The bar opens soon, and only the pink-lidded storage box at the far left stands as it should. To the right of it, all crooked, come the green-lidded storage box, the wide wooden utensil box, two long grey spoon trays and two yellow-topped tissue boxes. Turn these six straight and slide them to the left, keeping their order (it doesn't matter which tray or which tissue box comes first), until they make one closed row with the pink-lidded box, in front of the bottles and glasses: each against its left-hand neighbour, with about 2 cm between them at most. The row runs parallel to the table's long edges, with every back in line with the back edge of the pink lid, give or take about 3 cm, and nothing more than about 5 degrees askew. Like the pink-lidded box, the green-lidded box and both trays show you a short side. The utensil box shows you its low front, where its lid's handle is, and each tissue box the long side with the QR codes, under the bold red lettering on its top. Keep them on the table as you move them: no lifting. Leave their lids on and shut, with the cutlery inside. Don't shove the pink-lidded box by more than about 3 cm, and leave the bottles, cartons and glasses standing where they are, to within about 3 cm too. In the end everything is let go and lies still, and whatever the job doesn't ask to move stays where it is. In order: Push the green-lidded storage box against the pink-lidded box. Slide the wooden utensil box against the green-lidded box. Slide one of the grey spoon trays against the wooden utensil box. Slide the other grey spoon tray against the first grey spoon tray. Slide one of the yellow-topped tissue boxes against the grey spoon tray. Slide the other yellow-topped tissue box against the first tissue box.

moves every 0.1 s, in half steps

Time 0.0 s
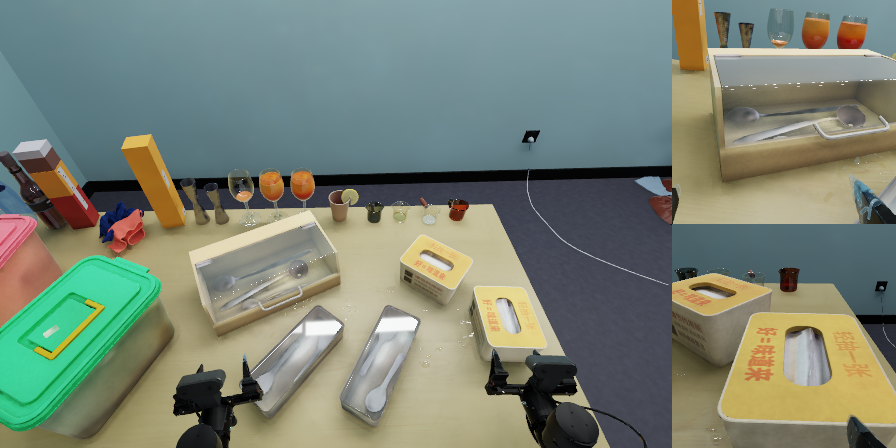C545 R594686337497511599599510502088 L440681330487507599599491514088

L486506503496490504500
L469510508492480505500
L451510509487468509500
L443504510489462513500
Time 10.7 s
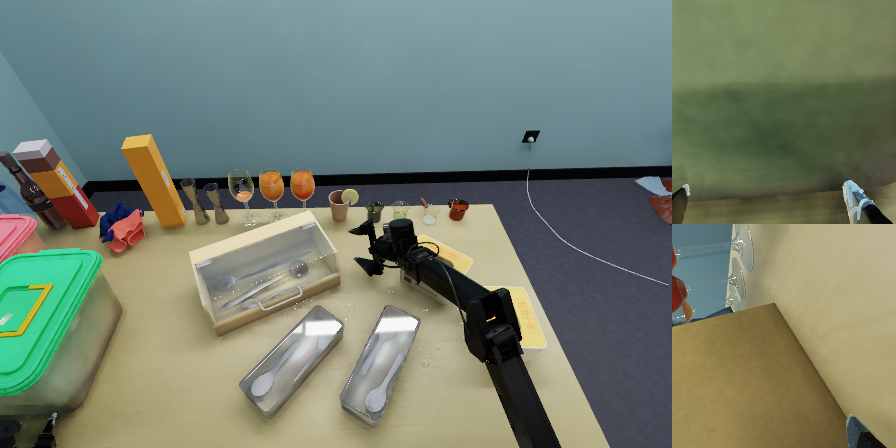C545 R509697425424539553519590461088 L330709313480534592596527511079

L489500573
L489500583500506502500
L485500583
L485500583500504502500
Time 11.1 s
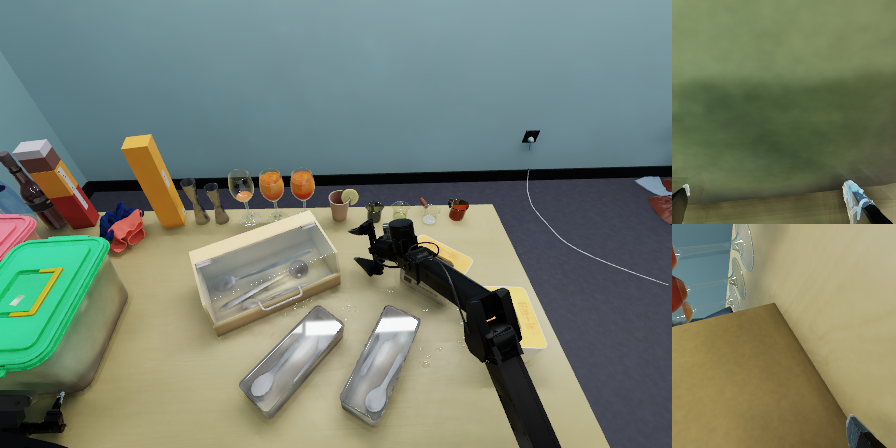C545 R509697425424539553519590461088 L328709325483535592596527508079

L485500581500504502500
L485500581500504502500
L485500581500504502500
L487500583500506502500
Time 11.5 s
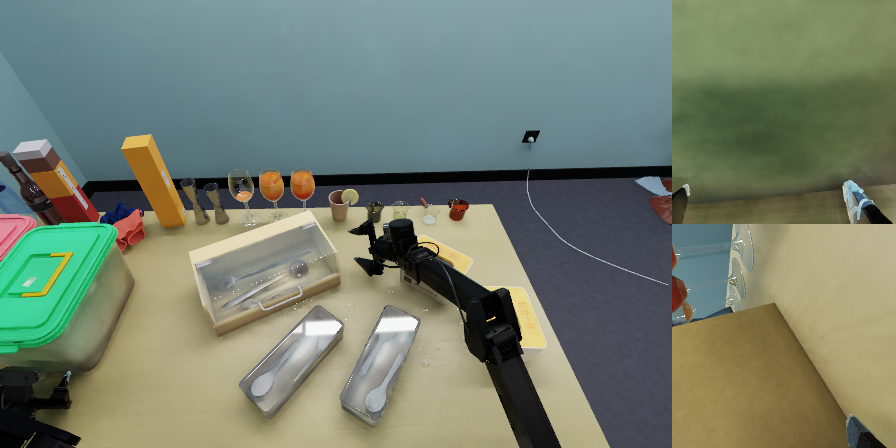C545 R509697425424539553519590461088 L326709336485535593596526506079

L487498577
L491498574500504502500
L494498560
L497500550500504502500
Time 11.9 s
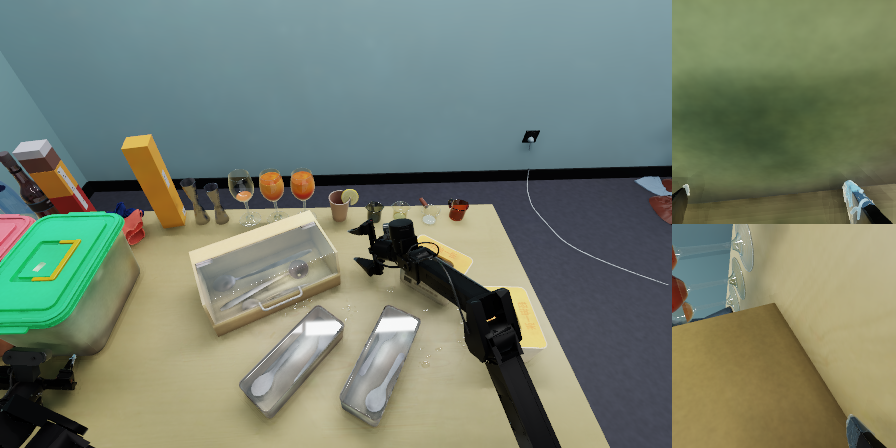C545 R509697425424539553519590461088 L323709347487535593596526504079

L501498516498502502500
L505498488498500500500
L522496469494498498500
L533492458490496497500
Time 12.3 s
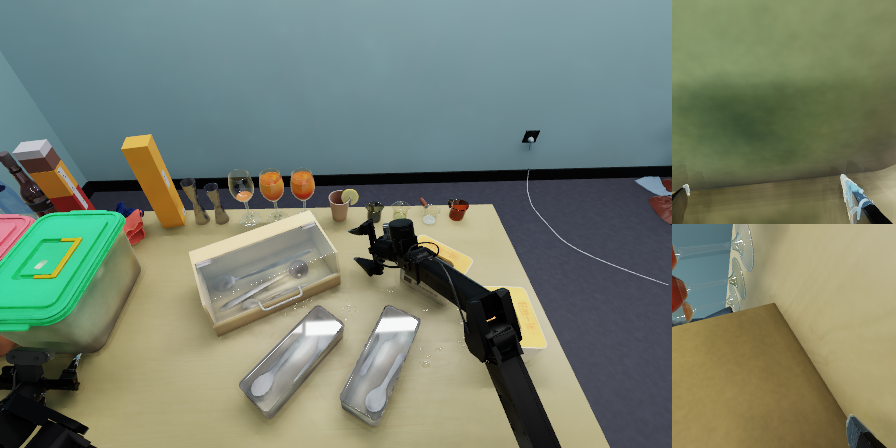C545 R509697425424539553519590461088 L326710345489537592597523503079

L520490469492496501500
L518494475490496501500
L522500473488494499500
L524500471486494499500
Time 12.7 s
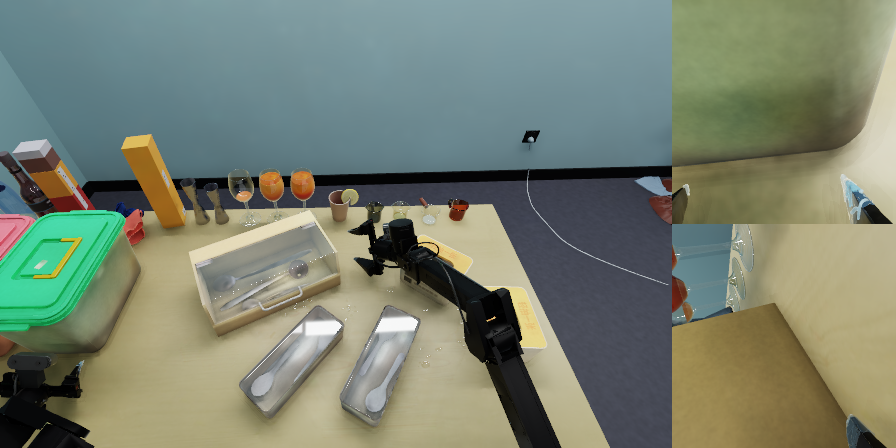C545 R509697425424539553519590461088 L332708341489542590598521502079

L509498481490496501500
L509502485492496501500
L511504487492496499500
L509500487492496499500
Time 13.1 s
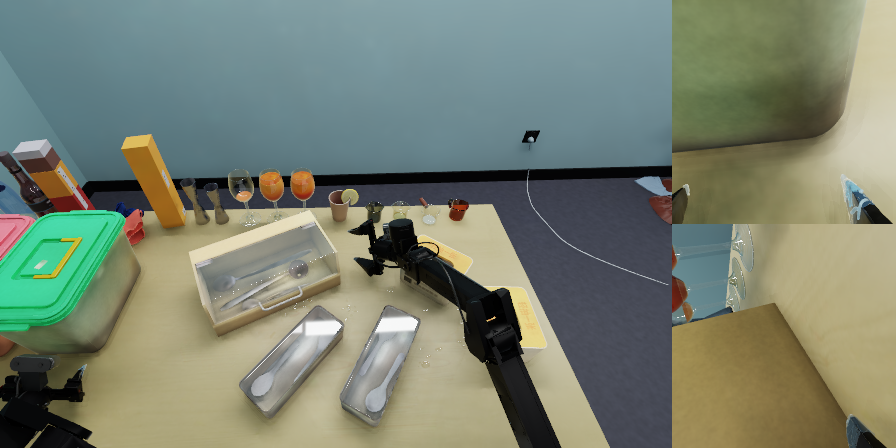C545 R509697425424539553519590461088 L335707338489545589598520502079

L507500486492496501500
L509502485492496501500
L509502487492496501500
L507502486494496502500
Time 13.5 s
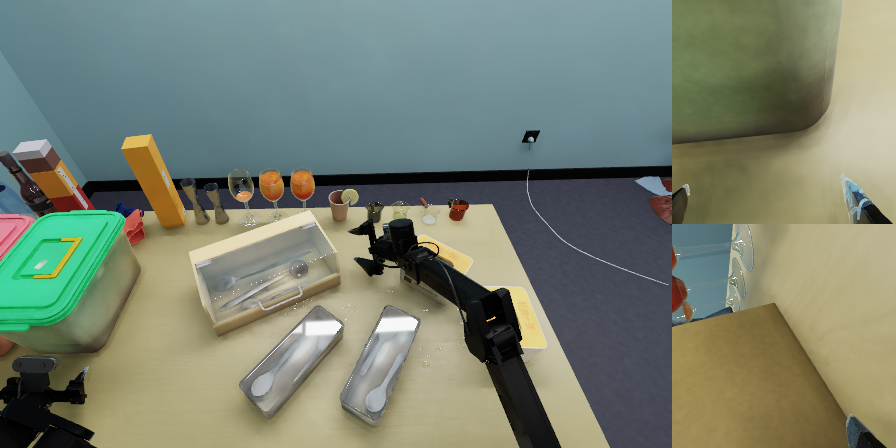C545 R509697425424539553519590461088 L337707337489547587598519502079

L503502490494496502500
L496502494
L494502496
L494502496
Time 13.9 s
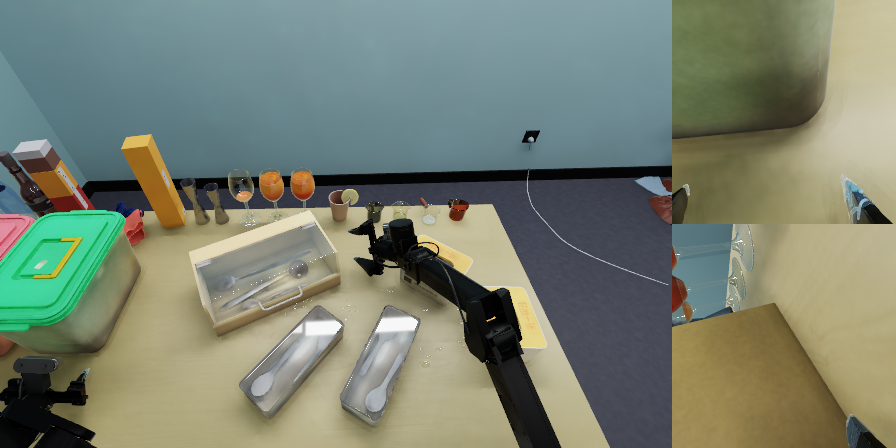C545 R509697425424539553519590461088 L338707336489548587598519502079

L494502496
L494500496
L496500498
hold
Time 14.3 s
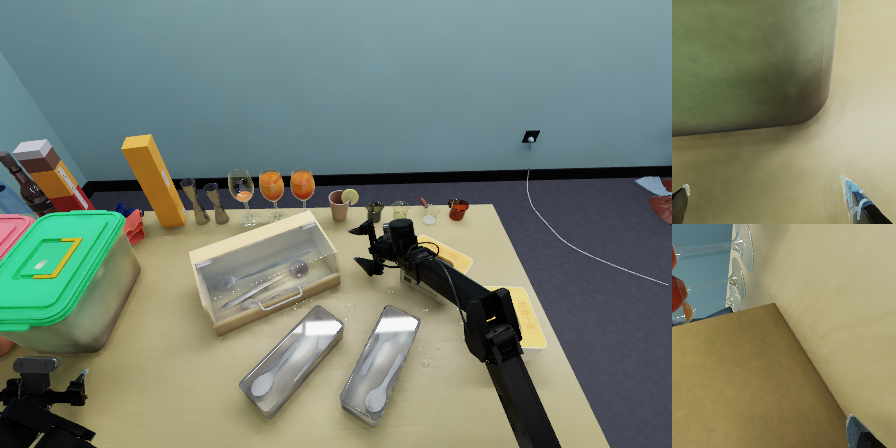C545 R509697425424539553519590461088 L338707336487549586598520503079

hold
hold
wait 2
R482508505
R463518508498500500500
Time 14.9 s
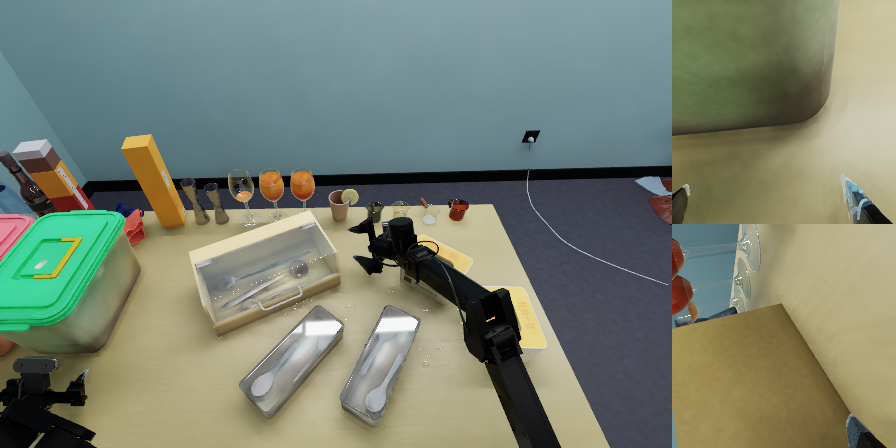C545 R508695426424537554518591463088 L337707336487550586598520503079

R443534506494500498500
R434556500486500493500
R442552496488502493500
R452542493490502495500
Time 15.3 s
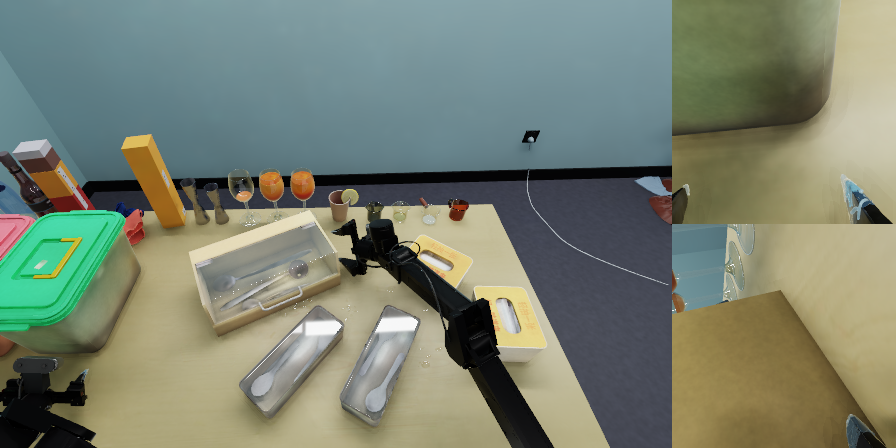C545 R497699426424539552519590461088 L337707336487549586598520503079

R459528483494498498500
R462522474494494498500
R454518463494494500500
R447518457494494500500
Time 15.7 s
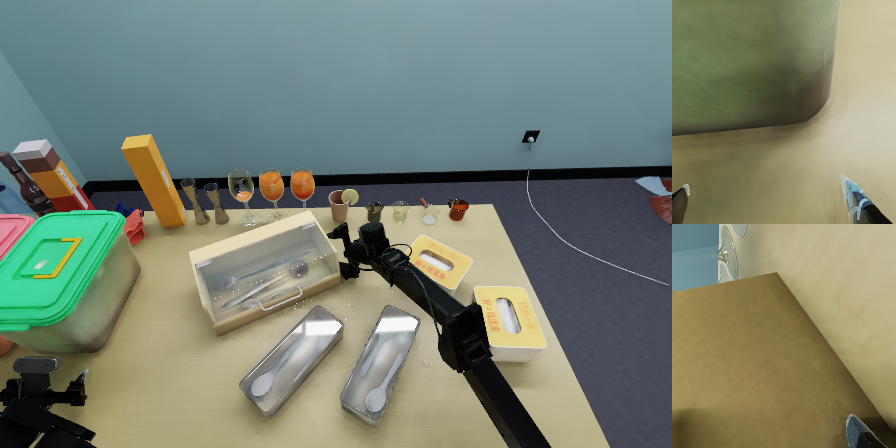C545 R491701424425541552520589460088 L337707336487549586598520503079

R430514441494492502500
R410504426494490504500
R393502411492486507500
R378500398491480509500
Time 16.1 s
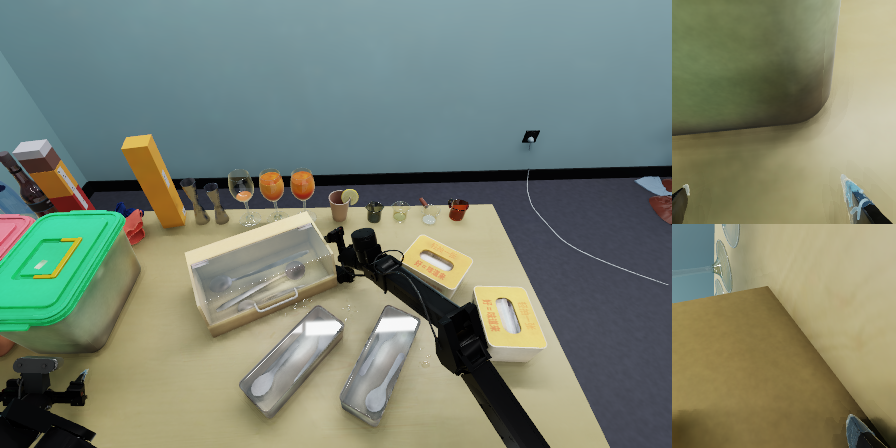C545 R487703422431542558520589459088 L337707336487549586598520503079

R392498407491476511500
R396496409491478511500
R401494414491482509500
R403494416494486508500
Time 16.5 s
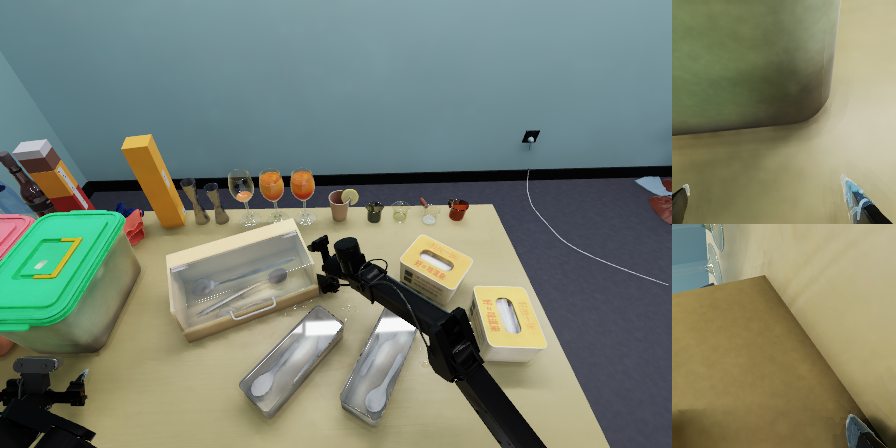C545 R477703414429542557518588457088 L337707336487549586598520503079

R395494411494486508500
R390494403493484510500
R386496399493482512500
R390498399493484512500
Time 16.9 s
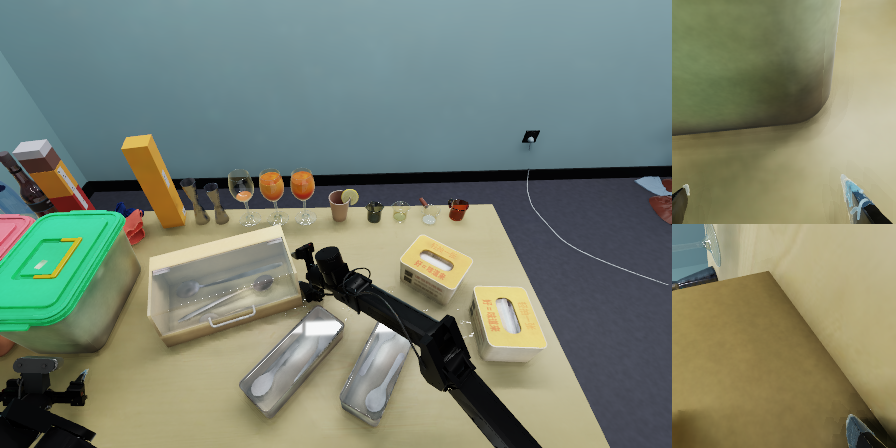C545 R466701406430541559515588456088 L337707336487549586598520503079

R398500401495486510500
R404502404494488508500
R406504406494490508500
R410506408494488508500
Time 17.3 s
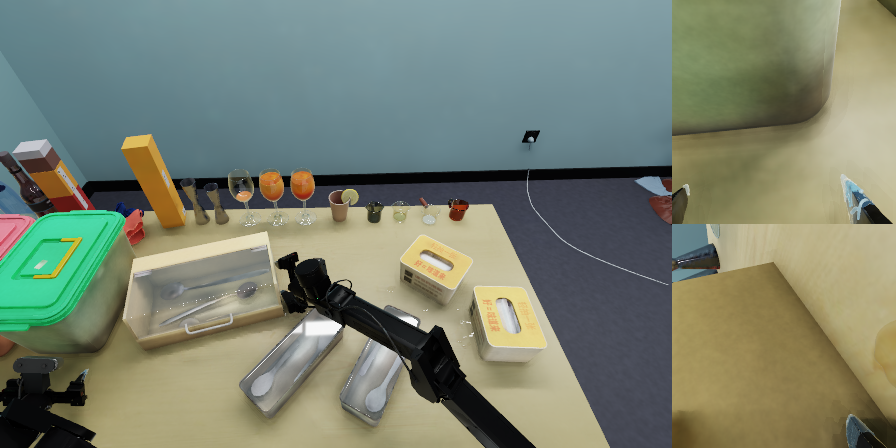C545 R456700398432540562512589455088 L337707336487549586598520503079

R413508410494488508500
R425508419494488508500 L518502505500498498500
R434510428494488506500 L535502512498494496500
R467512454494490504500 L553502519496492494500
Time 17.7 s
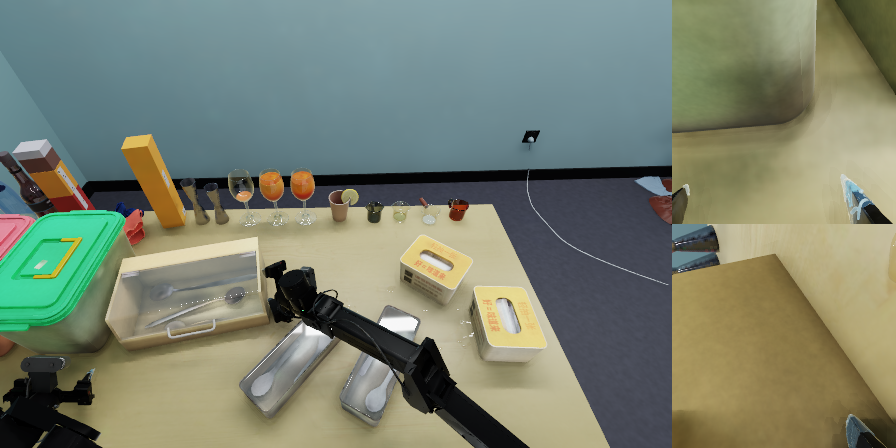C545 R449700392433539563509589455087 L342708337486551585598519505079

R493516478494492502500 L561500524496490494500
R508500495496494500500 L563500522497488492500
R517478513 L561498520497488492500
R519450515504502496500 L561496518497488492504
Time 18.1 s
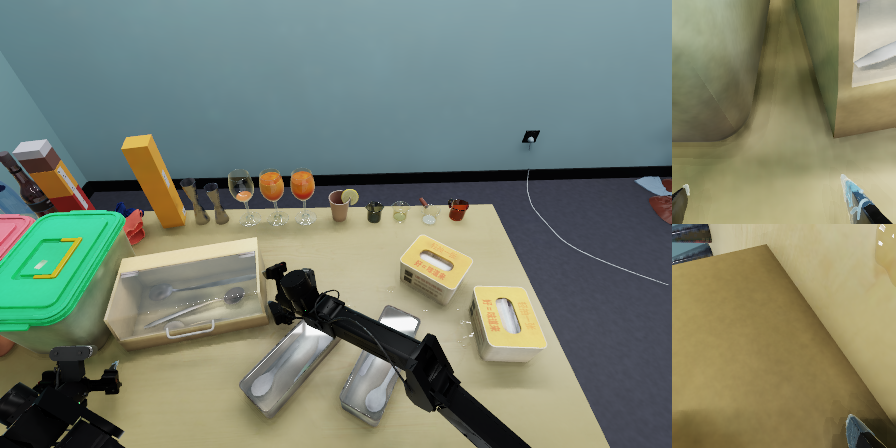C545 R450699391431540560510588453087 L355707341484554583598515510080

R517436509508504493500 L561498516497488492500
R517436489507506484488 L563500516495490492500
R514442465505506478488 L563502516495490492500
R512466441500504472485 L563504514496490494500
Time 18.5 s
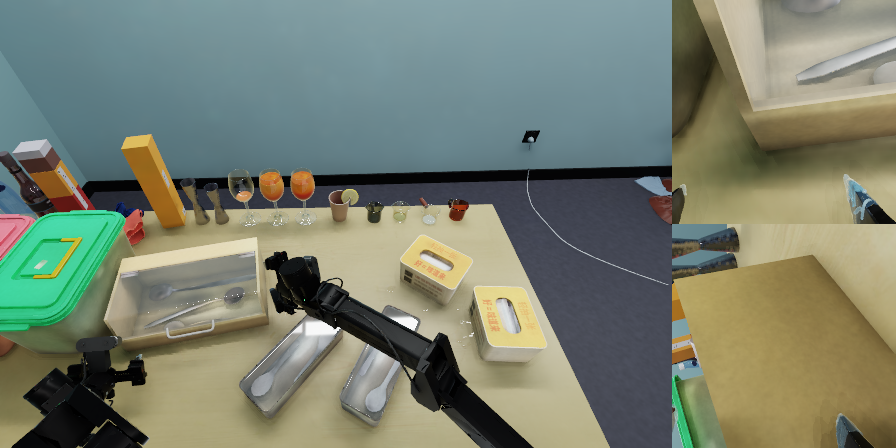C545 R453686389435542563515588456075 L369707344482557580598511514082

R511484427498504470491 L563506514498490494500
R511506425496504468489 L563506514500492496500
R513514427496504470493 L563504514500492496500
R511514455497502478500 L536502508500494498500
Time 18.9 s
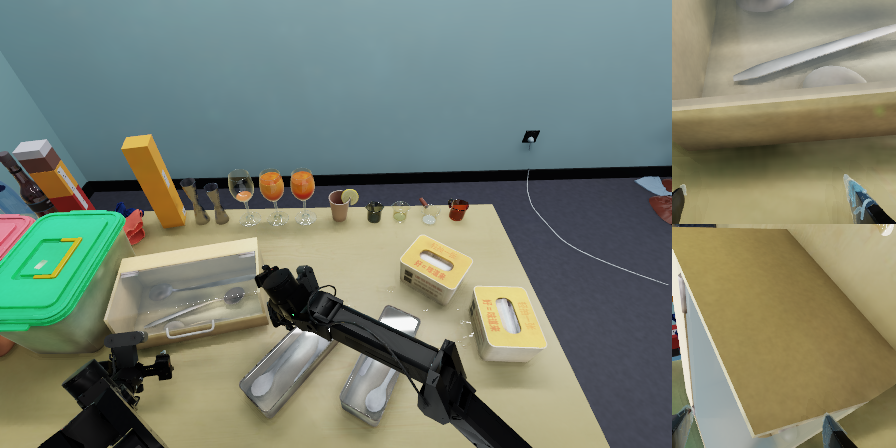C545 R453684374443553562528584454062 L382708346481559579598509517082

R510512463497502482494 L530500508502494496500
R511512461497502482494 L532498508500492496500
R515510461499504482500 L539498511500494496500
R506506468499502488500 L520500505
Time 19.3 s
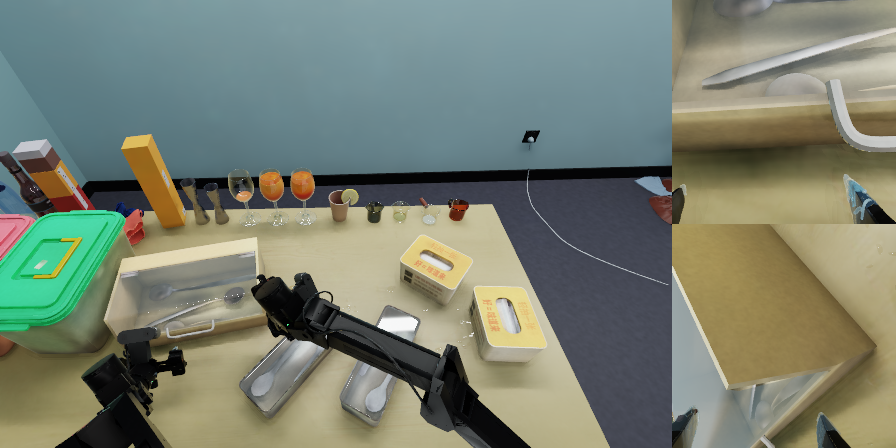C545 R453684367447558562535581453057 L388707348480559579598507519082

R504508474499502490495 L514502503500496496500
R507510480499504490495 L516500505
R511510483501506490500 L520498507
R507506480501504492500 L516500503500496498500
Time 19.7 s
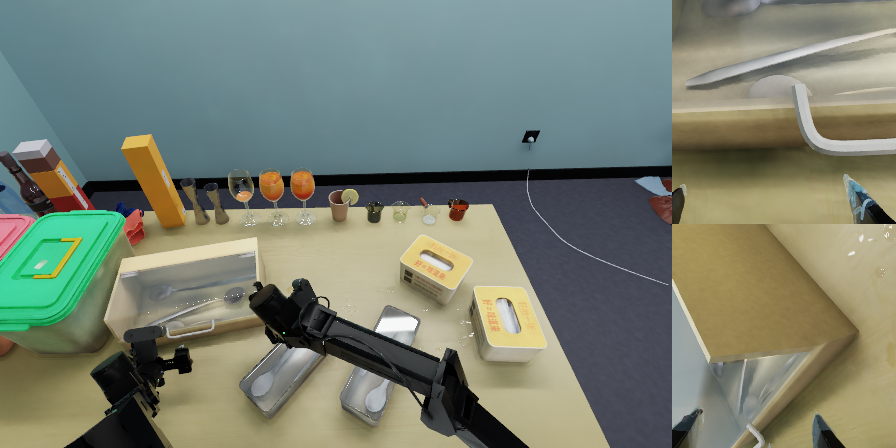C545 R454685364450561561538579452052 L392707348481559578598506520082

R505504482500502494500 L512500503
R507506484501502492500 L510500505
R507510486501504492500 L510500505500496498500
R507510484501504492500 L510500503
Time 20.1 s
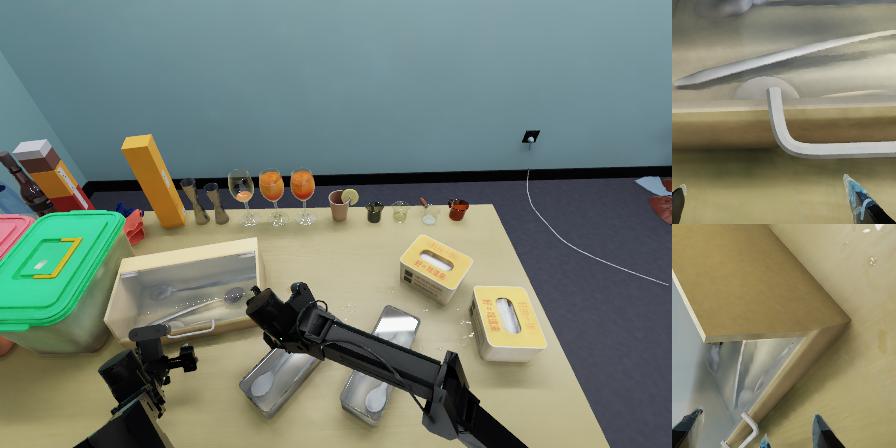C545 R453685361451562561539579452052 L395707349480559578598505521082

R507508490500502494500 L504502502
R508506497
R508506503 L496502500
R508506503
